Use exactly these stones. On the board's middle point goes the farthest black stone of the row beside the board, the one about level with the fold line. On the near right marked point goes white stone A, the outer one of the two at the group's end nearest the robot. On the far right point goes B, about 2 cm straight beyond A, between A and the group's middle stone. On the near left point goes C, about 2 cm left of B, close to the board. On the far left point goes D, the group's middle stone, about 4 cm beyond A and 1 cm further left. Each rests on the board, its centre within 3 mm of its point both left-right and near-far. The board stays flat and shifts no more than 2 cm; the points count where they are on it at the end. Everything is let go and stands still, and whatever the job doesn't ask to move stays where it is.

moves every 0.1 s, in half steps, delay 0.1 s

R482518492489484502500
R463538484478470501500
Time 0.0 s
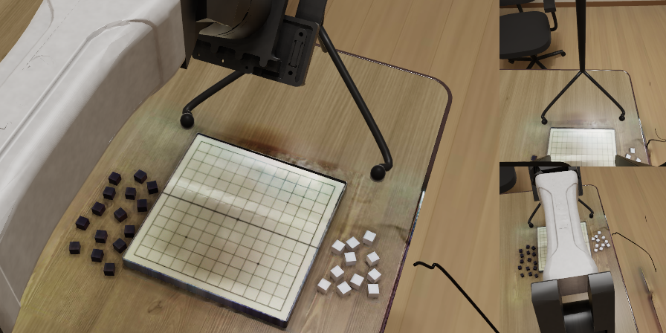C553 R495614367524568569594502465074

R444564483464456502460
R428590484453446502460
R417608497445438501460
R416612507443434501478
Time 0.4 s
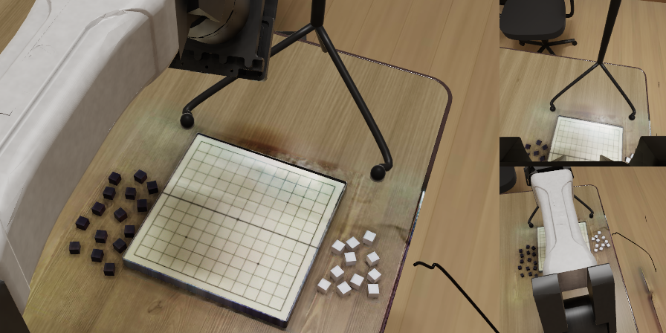C553 R487621367510577563599498487017

R414622508443432501500
R414628508443432501500
R420632514452438500500
R429630525461444500500
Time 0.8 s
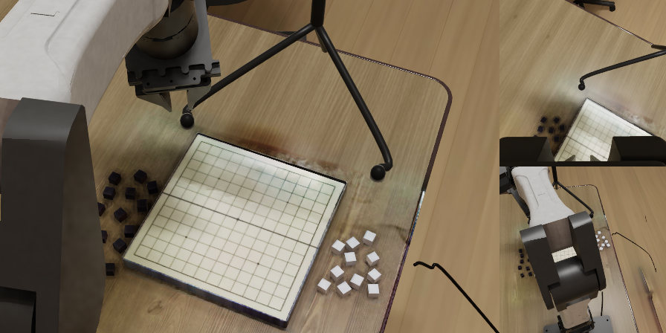C553 R474639372492591542598499520017

R447626508466460501500
R462622494470472501500
R484596488480492498500
R501580481485506495500
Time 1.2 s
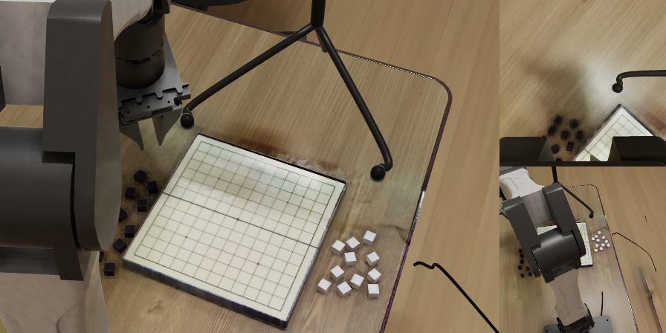C553 R467655373487595527594503535017

R505558481488508495500
R505544485491506496500
R504538484489504497500
R504538479486504496500
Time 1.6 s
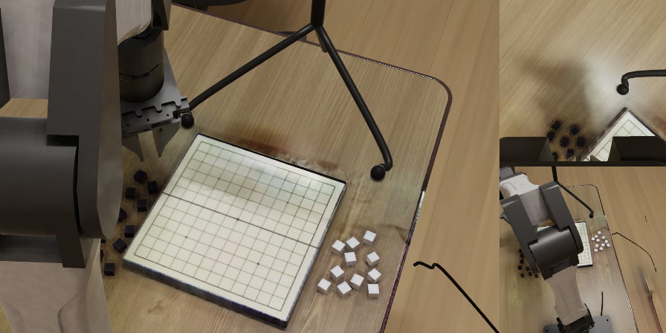C553 R467657374487595528594503533017

R504538475486504496500
R504538475485502497500
R503532477487502498500
R501520486492502498500
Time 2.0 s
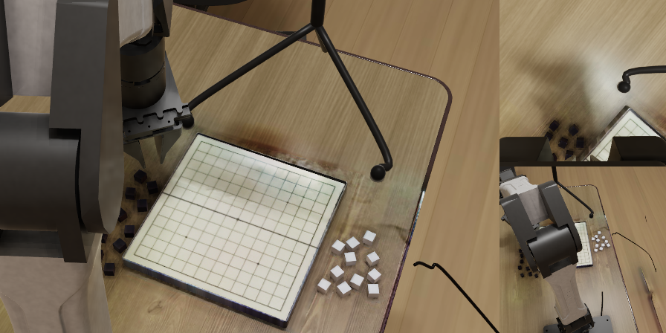C553 R467661372489596524595503532017

R501506490
hold
hold
hold
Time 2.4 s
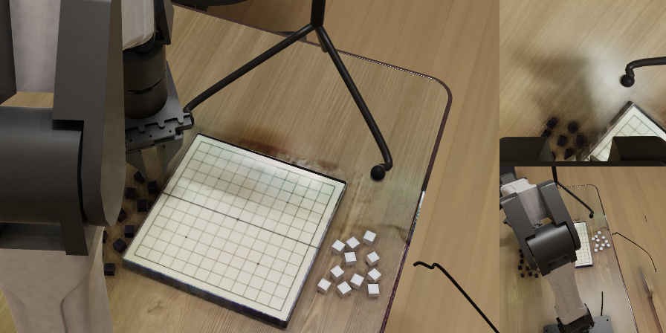C553 R467662371490597522595503531017

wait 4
R497506502
R494516506
R493522508
R494526513
R495528512
R497528511
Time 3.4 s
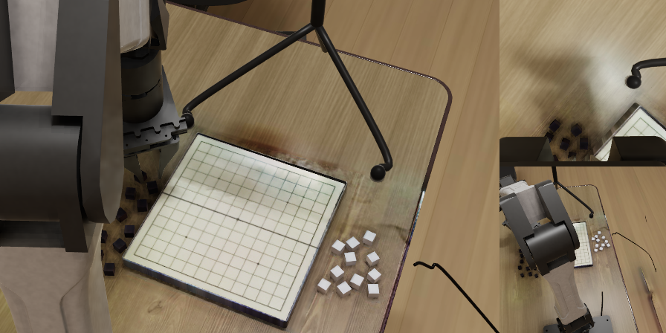C553 R466665371489597522595503532017

R499524510
R499518510
R501514509
R501512509
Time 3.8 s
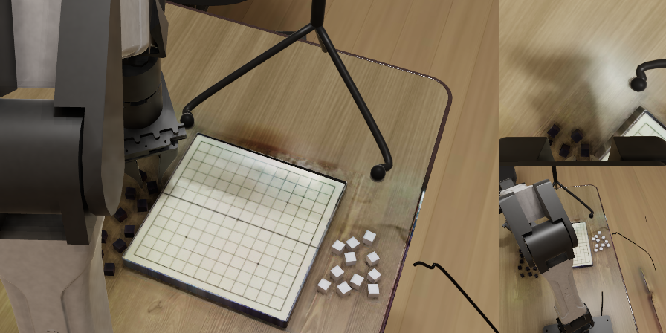C553 R466667371489597522595503531017

R501510506
R500510504
R500510504
R500508504
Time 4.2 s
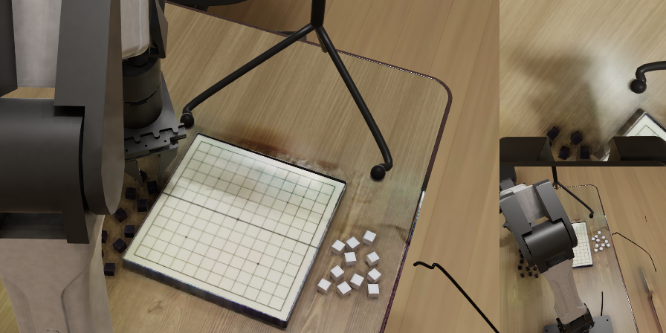C553 R466667372489597523595503531017

R501506502
hold
hold
hold
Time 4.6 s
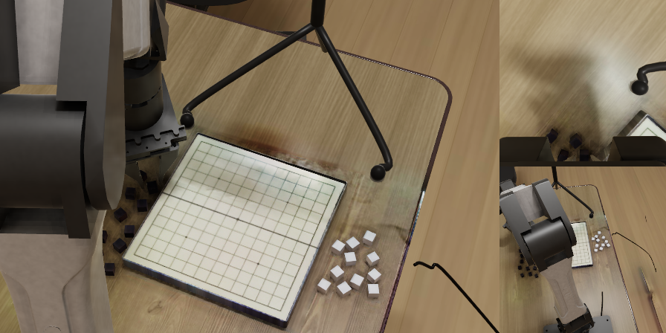C553 R466668372490597523595503531017

R500502500
R500506500
R500508500
R500512500
R500512500
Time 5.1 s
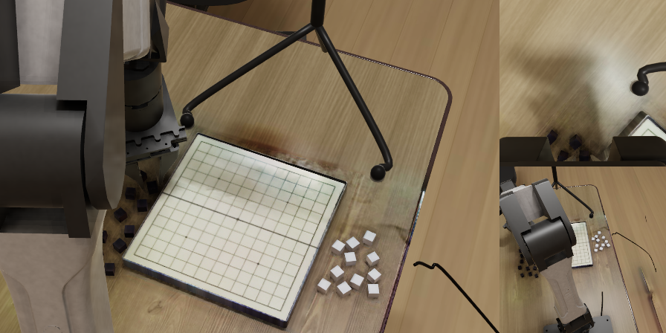C553 R466669372490597523595503531017

R500512500
R500506500
hold
hold
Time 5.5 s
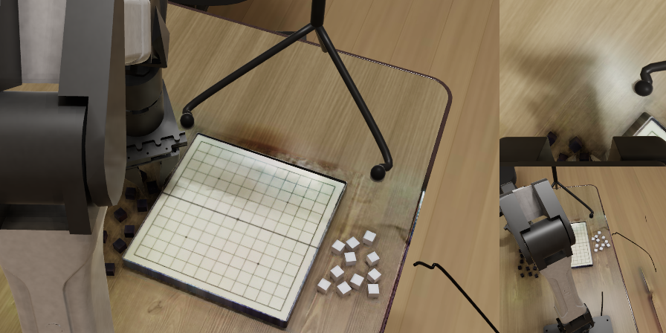C553 R466670372490597523595503531017

hold
R500500500500498500490
R500500500500498500490
hold
hold
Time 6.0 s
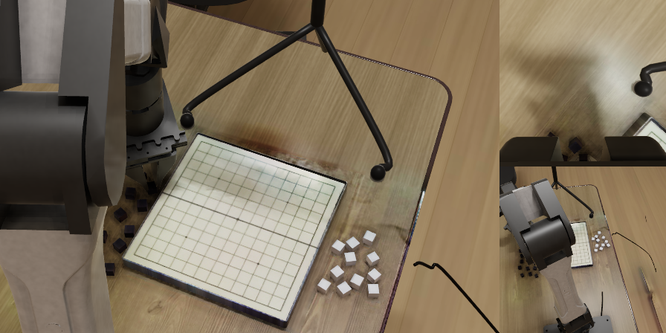C553 R466670372490597523595503531008

hold
R500472496498500501500
R500442493
R513420483496506500500
R525398479496514500500
R559406462500540500500
R592424440502568499500
